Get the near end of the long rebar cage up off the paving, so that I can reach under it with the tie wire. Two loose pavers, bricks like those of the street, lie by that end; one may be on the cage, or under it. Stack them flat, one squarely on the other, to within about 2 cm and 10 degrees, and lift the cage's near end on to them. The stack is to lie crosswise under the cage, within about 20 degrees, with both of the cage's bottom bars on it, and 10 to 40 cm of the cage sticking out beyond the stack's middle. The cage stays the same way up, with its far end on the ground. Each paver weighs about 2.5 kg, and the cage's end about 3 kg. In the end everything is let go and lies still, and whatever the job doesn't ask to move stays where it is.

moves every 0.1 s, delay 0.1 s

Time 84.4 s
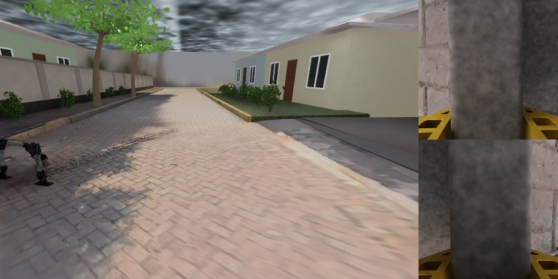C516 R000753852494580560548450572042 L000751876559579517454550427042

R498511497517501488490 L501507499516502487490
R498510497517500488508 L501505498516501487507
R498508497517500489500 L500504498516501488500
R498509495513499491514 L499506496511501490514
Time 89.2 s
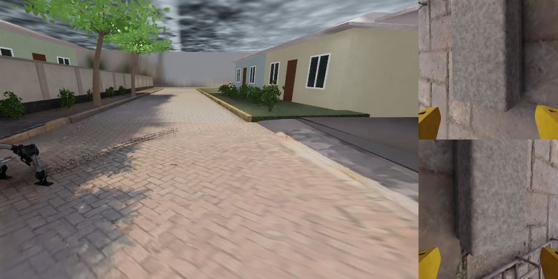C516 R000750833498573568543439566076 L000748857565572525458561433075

R502501500
R502501500
R502501501
R502501501
R502501500
R502501500
R505501498499503501500 L502501497496497500500
R509502496497506502500 L503501494492493500500
R515501493495510505500 L507500490486488501500
R521500490493514507500 L511499487483485501500
R526499487491517510500 L516497482480483502500
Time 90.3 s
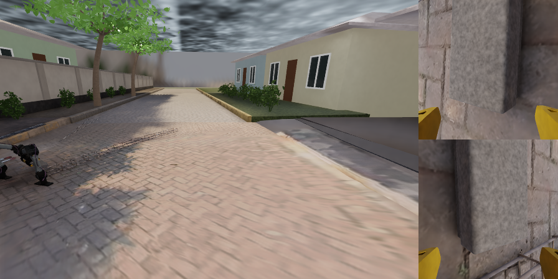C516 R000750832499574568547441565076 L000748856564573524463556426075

R530499485490518511500 L516495481479480502500
R534502485488520512494 L517494480479478502494
R537505484487521511494 L517495480478476502494
R538508482486521510495 L518495480479475503495
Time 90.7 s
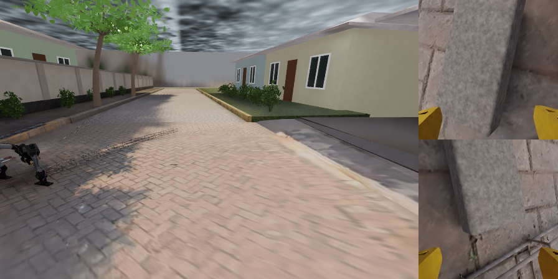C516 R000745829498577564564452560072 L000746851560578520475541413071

R537510481486521510500 L518494481479475503500
R538510480485521510500 L518494481481474503500
R537509480485521511500 L518493481482473503500
R537508480485521511495 L518493481483472503495
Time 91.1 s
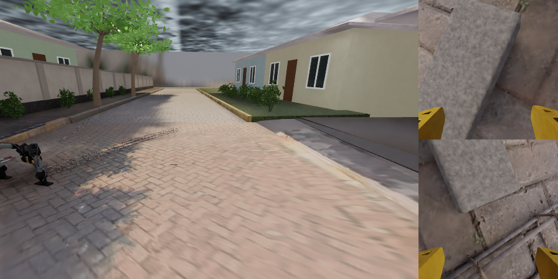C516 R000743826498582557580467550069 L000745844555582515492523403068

R536508479485521511495 L519492483484472502495
R535508479485521511495 L520492484486471501495
R534509479485521511500 L521493484487471501500
R534512479484521512500 L522495485487470500500
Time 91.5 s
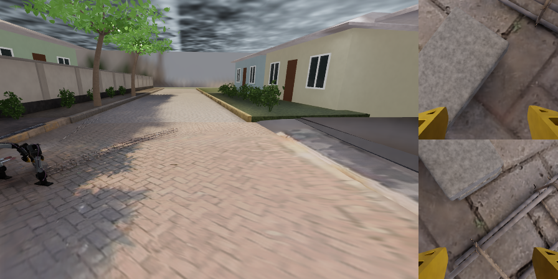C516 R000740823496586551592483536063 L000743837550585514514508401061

R533515479484521512500 L523497487488470498500
R533518478484521512495 L524502488489470497500
R531520478484520513495 L526506489490470496500
R530522478484520513495 L529508490491470495494
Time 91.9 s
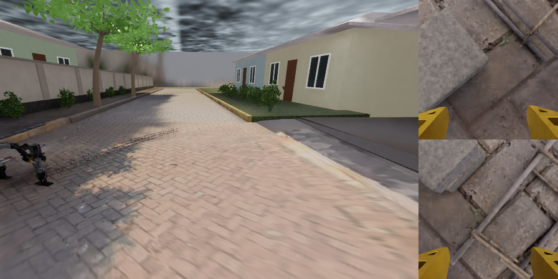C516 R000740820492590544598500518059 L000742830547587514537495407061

R529523478484520513500 L529512490491469495494
R528523478484519513500 L529515489490469495494
R527523478484519514500 L528517488490470495500
R528522479485519513495 L526519487491472496500
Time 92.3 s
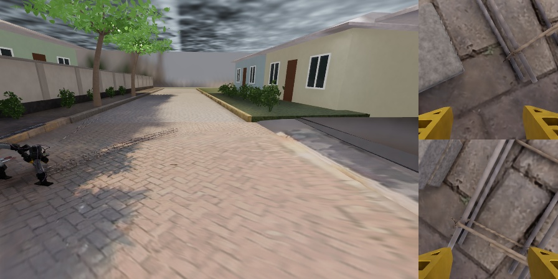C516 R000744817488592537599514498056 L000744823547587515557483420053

R528522479486518513495 L525521485492475497500
R518518483488513509500 L518517492495482498500
R515517484489512509500 L516516493496484499500
R514517485489511508500 L516514494497485499500
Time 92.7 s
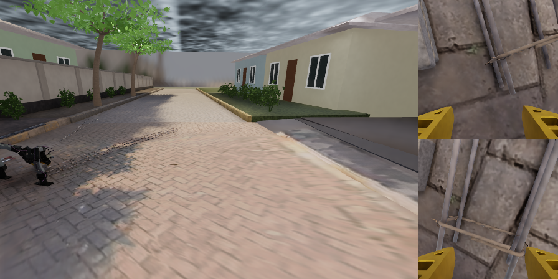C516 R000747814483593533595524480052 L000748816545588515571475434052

R518519484489512508500 L517514491498487499500
R515516485489511508500 L518512493498487498494
R511515485490509507500 L517507496499487497494
R508515485490507507500 L517505498500488496500
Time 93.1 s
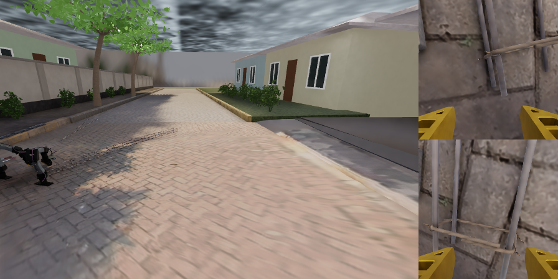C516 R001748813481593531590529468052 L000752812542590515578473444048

R507515484490506506500 L516503499501489496500
R505514485490505506500 L516501501501490496500
R505514485490505505495 L516501501501491496500
R505514484490505505495 L517500500501491496500
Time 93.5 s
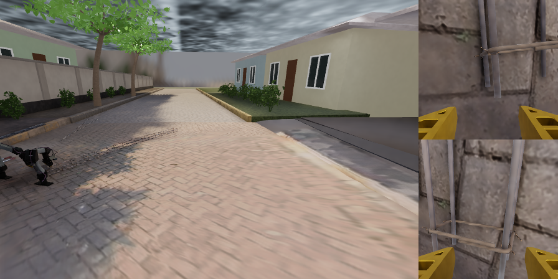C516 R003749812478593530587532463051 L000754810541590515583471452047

R505514484490505505500 L516499500502492496500
R503513484491504504500 L514498501503494496500
R501512485491503503500 L512498503504496496500
R500512485492502503500 L511498504504497497500
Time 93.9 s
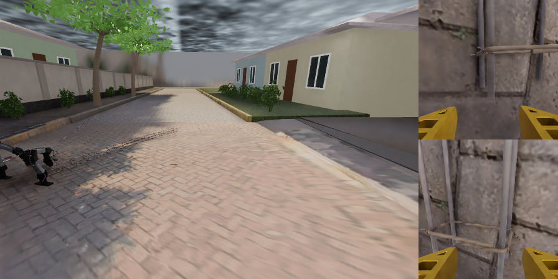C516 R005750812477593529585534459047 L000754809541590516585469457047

R501512486492502503500 L511498504504498497500
R501512486492502502500 L510499504504499497500
R500509489493501502500 L509499503503499498500
R499505493495501501500 L506499503503499498500
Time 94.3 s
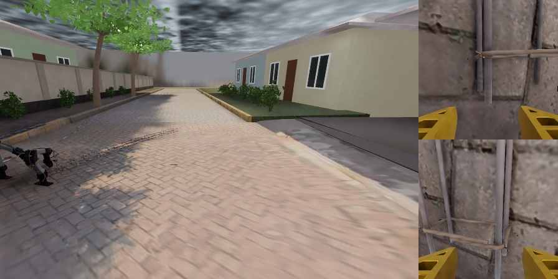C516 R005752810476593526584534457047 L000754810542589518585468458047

R500503496497500501500 L503499502
R501503498
R501503499
hold
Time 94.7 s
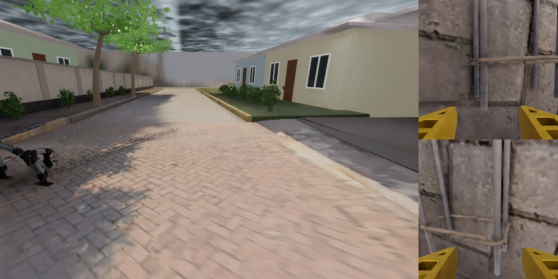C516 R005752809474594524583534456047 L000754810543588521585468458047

hold
hold
L498501499
L499501499
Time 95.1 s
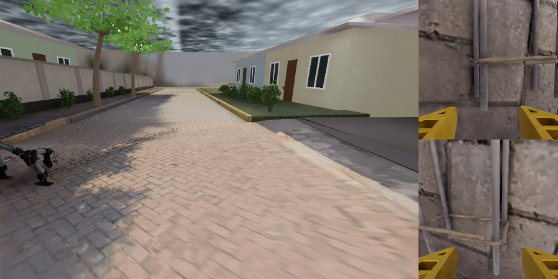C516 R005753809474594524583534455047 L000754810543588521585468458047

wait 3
R498506507503500500500 L505507500500501499500
R497513514505500501500 L512513502500501496500
R495523516505500501500 L515523502500501496500
R494524519507500501500 L512532502
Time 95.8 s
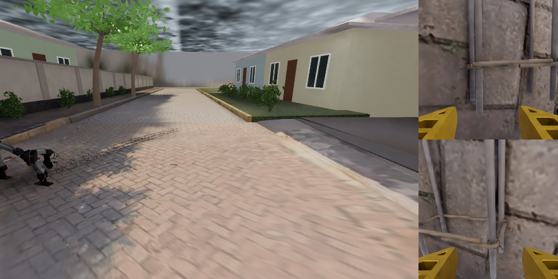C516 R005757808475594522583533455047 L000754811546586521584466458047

R494520519508500501500 L509533502
R495509518508501501500 L506522502
R494506517507501501500 L505517502499501500500
R494506514506501501500 L504516502
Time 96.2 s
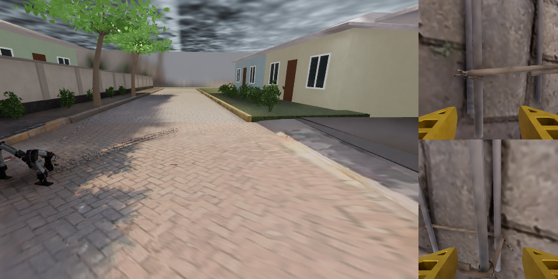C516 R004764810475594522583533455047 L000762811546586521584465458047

R494509511504501501500 L501520502
R494508509503501501500 L500521502499501503500
R494504510503501501500 L498518501499501503500
R495503508503500500495 L497516501499501503495
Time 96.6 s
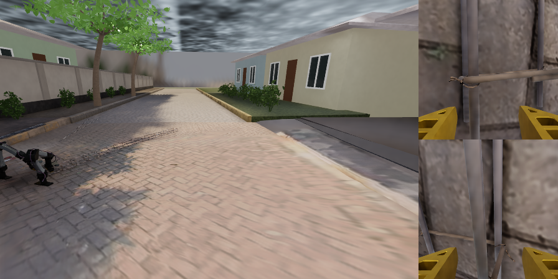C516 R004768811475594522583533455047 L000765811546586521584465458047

R495504505502500500495 L496515501499501503495
R496506503 L496516501499501504500
R496505503 L495517501499501504500
R496502505502501500493 L494515501499501504493
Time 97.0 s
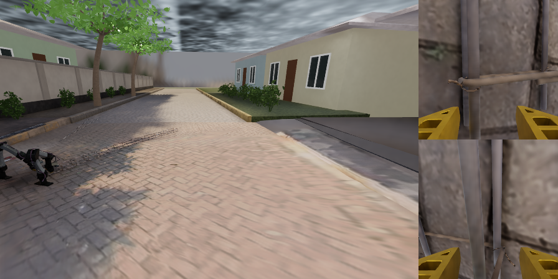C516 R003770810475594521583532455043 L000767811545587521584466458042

R496499507503501500493 L495511501499501503493
R496498507503501500500 L495510501
R496497508503501500500 L495510501
R497497508503501500500 L495510501
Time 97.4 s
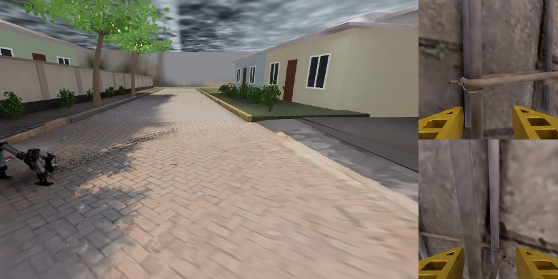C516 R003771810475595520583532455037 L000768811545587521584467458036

R498497507503501500500 L495510501
R499497506503501500492 L495509501499501502492
R500497505502501500492 L496506501499501501492
R501498503502501499495 L498503501
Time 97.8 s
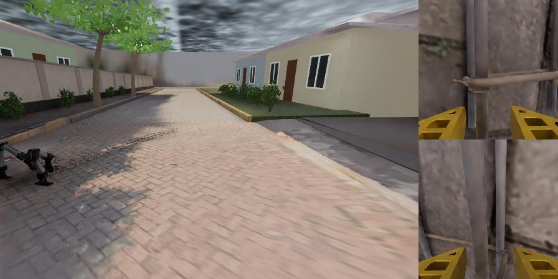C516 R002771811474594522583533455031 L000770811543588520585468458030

R501498502
R501498502
R500498501
R500498501501500500472 L499500500500500500471
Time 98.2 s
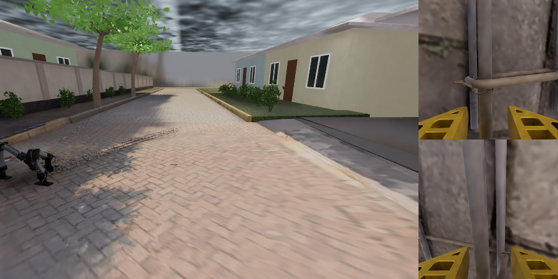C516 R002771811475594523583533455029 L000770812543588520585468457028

R500498501501499500472 L499500500500500501471
R502499500500500500490 L499500500500500500491
R503500499499502500493 L500500500500500500492
R502500498499502500493 L500500500500500500492
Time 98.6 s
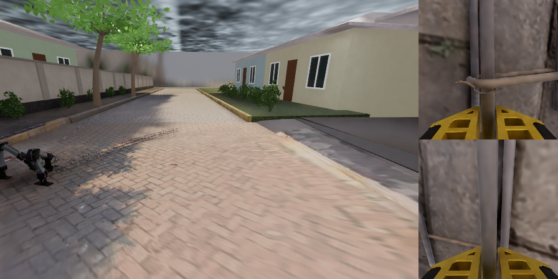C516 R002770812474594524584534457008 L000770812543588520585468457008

R502500498499502500493 L500499500500500500492
R502500498 L500500500
R502500498 L500499500
R502499499 L500499500
L500500500
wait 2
R501496502501501500493 L502495500500500498492
R501493504502502501493 L505490500501500497492
R500490506503502501493 L506485500501500496492
R500487508504502501493 L508481500501500494492
R500485510505502502493 L510477499501500493492
R499482511506502502493 L511473499501501492492
R499480512507502502493 L512470499501501491492
R499478512507502502493 L512467499501501491492
R499474511507502502493 L510462499501501491492
R499470510506503502493 L509458498501501491492
R498465510506503502493 L506452498501502492492
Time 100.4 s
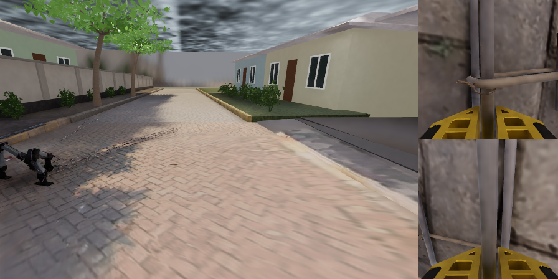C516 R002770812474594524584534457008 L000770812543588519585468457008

R497458510505503502493 L504445498501502492492
R495452510505503503493 L501440498501502492492
R493449510506503503493 L498438498501502493492
R491449510506503503493 L495439498501503493492
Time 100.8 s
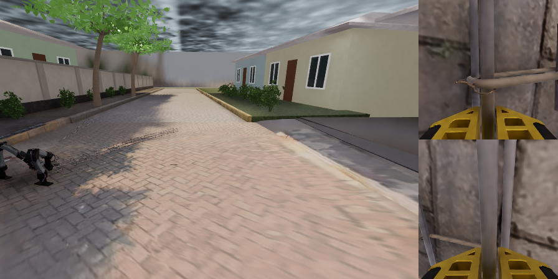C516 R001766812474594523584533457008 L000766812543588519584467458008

R490449509506503503493 L493439497501503494492
R488449509507503504493 L490440497501504494492
R487449509506504504493 L488441497500504494492
R485449509506504505493 L485442496500505495492
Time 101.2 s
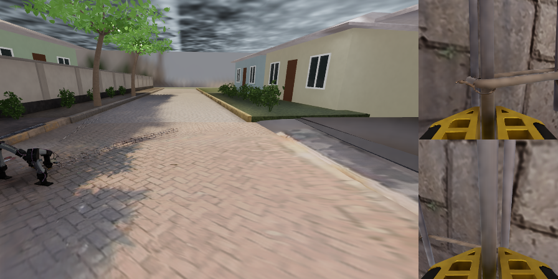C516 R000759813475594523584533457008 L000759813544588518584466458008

R484448508506503505493 L482442495500505496492
R483448508505503506493 L479444495500506497492
R482448508505503506493 L476446494499507497492
R480448507505503506493 L473447493499507498492
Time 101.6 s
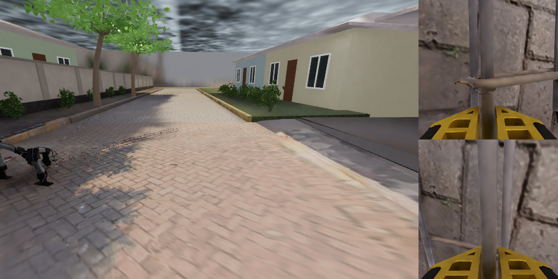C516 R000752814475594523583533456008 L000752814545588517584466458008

R480448506505503507493 L470448492498508499492
R479446506505503507493 L469449490498509499492
R478445507506503508493 L467449489498510499492
R471450510506503508493 L462458490498511500492
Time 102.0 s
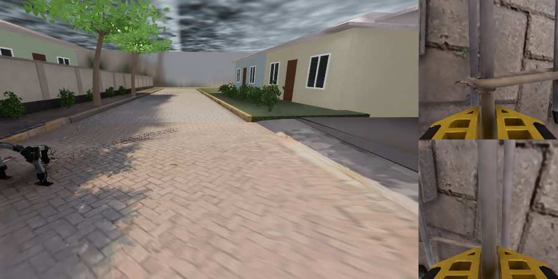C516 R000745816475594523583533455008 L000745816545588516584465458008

R466454513507503509493 L457465491497512500492
R460458517507503509493 L451472495498512500492
R456460519507503510493 L447477497498512500492
R454461519507503510493 L445481498499512500492
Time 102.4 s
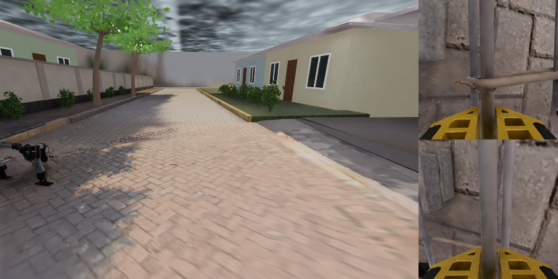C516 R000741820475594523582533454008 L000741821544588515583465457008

R453461518507503510493 L445483498499512501492
R454460517506502510493 L445484498499511501492
R454458517506502510493 L445485497499511501492
R454457515506502510493 L446486496499510502492
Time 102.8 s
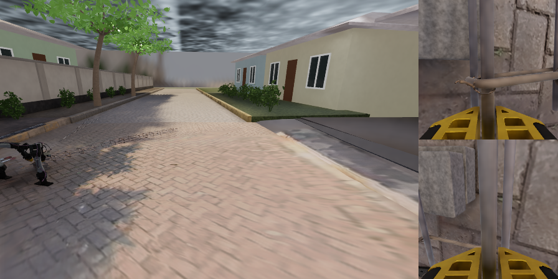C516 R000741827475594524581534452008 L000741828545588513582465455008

R455456514506502511493 L447487496499510502492
R455455512506501511493 L447488495499509502492
R455453511506501511493 L447488495500509502492
R455451510506501511493 L448488495500508503492
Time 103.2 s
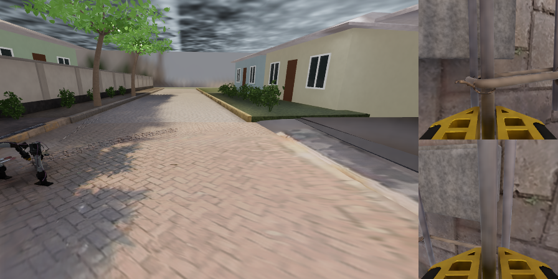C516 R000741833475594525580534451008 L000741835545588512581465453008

R455449508506500511493 L449488495500507503492
R459446506506500511493 L453487494500505503492
R461444504507499512493 L458486494500503504492
R467446502507498513493 L466490492500502504492
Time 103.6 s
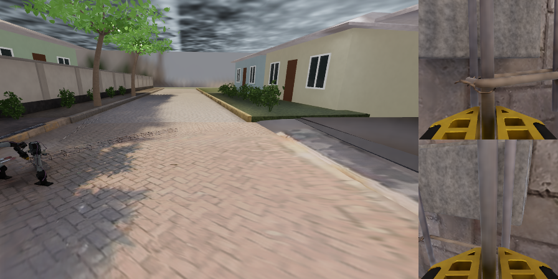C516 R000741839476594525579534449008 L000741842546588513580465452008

R470448501508498514493 L471493492500500504492
R476454500509497514493 L478499490499500505492
R478459499509497514493 L482505490498499505492
R482466498508497513493 L485510489498499505492
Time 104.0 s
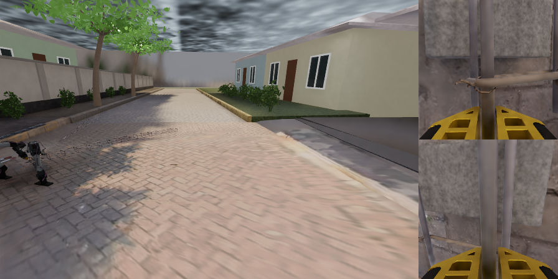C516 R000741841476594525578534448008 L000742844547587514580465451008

R484472496507497512493 L486515489498499505492
R490474502508499509493 L493505502504500502492
R495473508508501507493 L498494513509500499492
R495468509509501508493 L499487515510500499492
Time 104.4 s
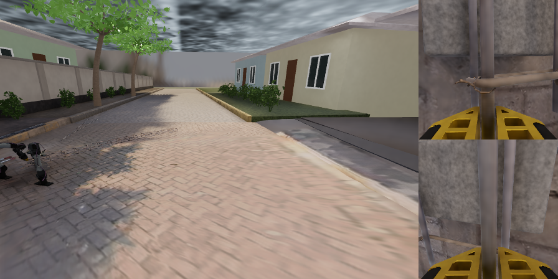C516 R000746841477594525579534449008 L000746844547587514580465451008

R495476506507501506493 L498491512508500500492
R495483506505501504493 L498494510507500500492
R496486506504501503493 L498494509506500500492
R497487505504501503493 L499493509506500500492
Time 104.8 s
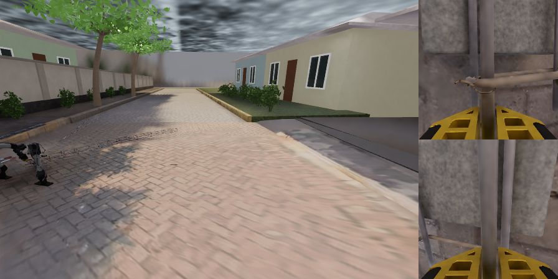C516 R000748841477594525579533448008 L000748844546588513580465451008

R497488506504501503493 L499492508505500500492
R497491505503501502493 L499494507505500500492
R498494505 L499495506504500501492
R498497504502501501493 L499496506503500501492
R498500504501501501493 L499498505503500501492
R499503504500501500493 L499499505
R499503504 L499499504
R499503504 L499499505
R498503504 L499499505
R498503504 L499499504
R498503504 L499499504
R498503504 L499499504
R499503504 L499499504
R499503504 L499499504
R499503503 L500499504
R499503503 L500499504
R499503503 L500499504
R499503503 L500499504
R499503503 L500499504
R499502503 L500499503
R499502503 L500499503
R499502503 L500499503
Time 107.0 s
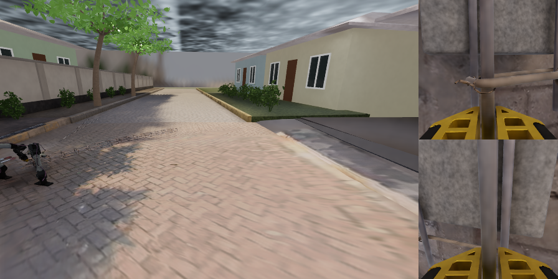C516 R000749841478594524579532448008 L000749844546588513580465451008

R499502503501501500514 L500499503502501500514
R499502503501501500513 L500499503502500500513
R499502503501500500511 L500499503501500500510
R497501496501494499500 L501500495496500499500
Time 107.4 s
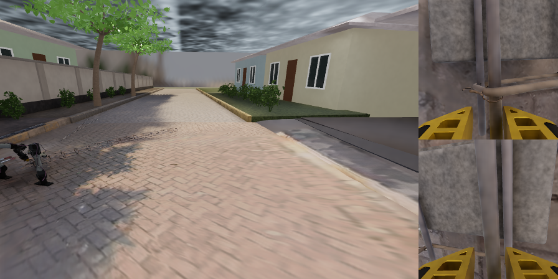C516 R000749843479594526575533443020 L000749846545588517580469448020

R495499491500492499500 L500500494496499499500
R496499491500493499500 L500500495496499499500
R501495487498493498517 L496496488494501500516
R506491483496494496517 L492493481492502501516
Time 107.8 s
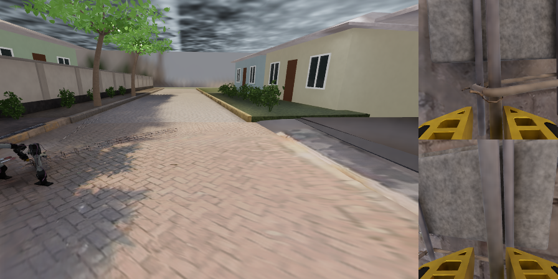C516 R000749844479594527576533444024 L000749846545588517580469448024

R513475476495496496509 L483476475490503501509
R518457471495497496500 L478460469489504501500
R515441473498497499500 L475444478494501499500
R512427476502497503500 L475440484498500497500
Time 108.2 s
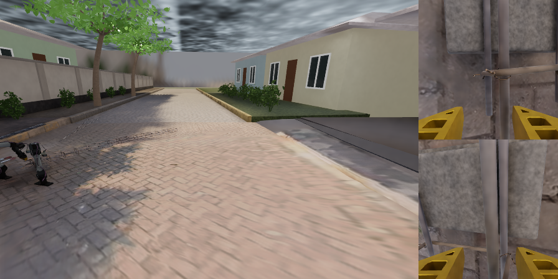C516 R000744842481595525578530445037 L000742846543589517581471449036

R510443480502497503500 L485459481496501496500
R511466480 L497480476492503496500
R511488481497498498500 L506496472489504496500
R508496484496498497500 L507497475489503495500
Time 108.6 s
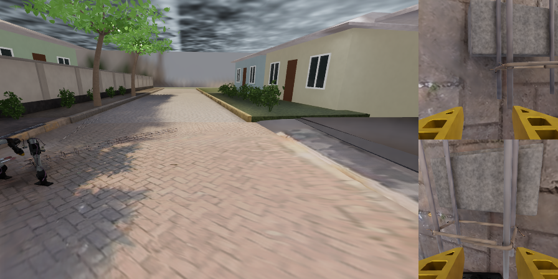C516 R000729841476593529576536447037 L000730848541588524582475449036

R506495486497498498500 L508496479491503495500
R505495487497498498500 L508496480492502495500
R504494489 L507495483493502495500
R502493493 L505496486494501496500
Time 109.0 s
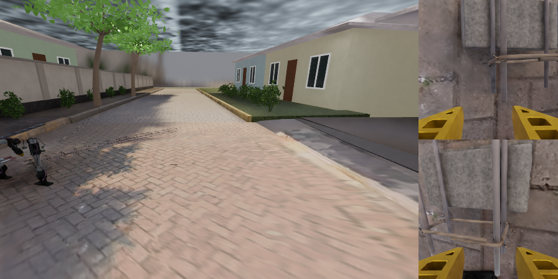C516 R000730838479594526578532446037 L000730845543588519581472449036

R501493496 L503497490496501498500
R500493498 L501499494
R499495499 L500500497
R499498499
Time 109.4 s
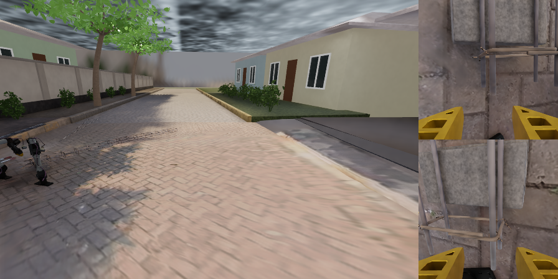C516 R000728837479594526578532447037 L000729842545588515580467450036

hold
hold
hold
hold
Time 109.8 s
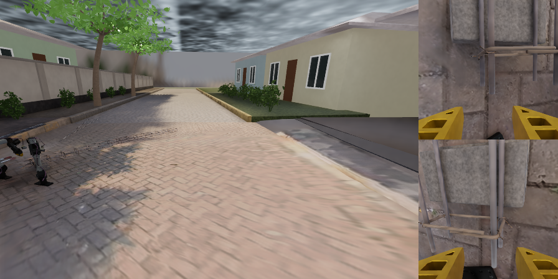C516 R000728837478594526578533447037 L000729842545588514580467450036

hold
hold
hold
hold
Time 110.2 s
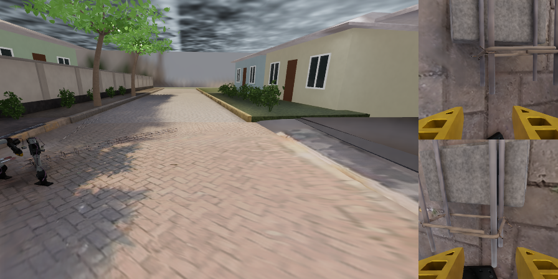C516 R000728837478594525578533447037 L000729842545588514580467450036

hold
hold
hold
hold
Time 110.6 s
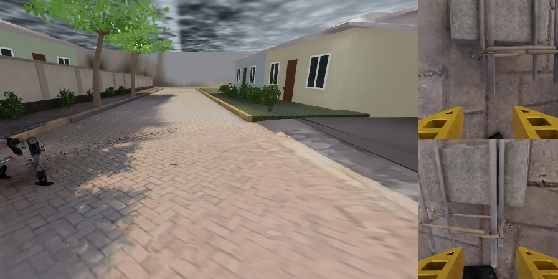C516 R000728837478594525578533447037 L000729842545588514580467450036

hold
hold
hold
hold
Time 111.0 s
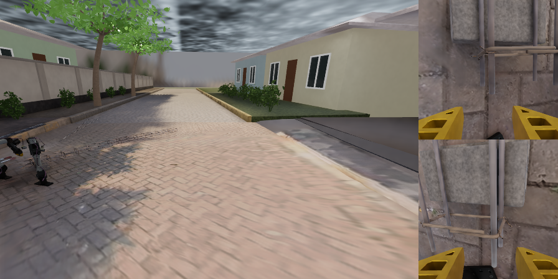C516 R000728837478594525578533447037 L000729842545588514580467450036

done
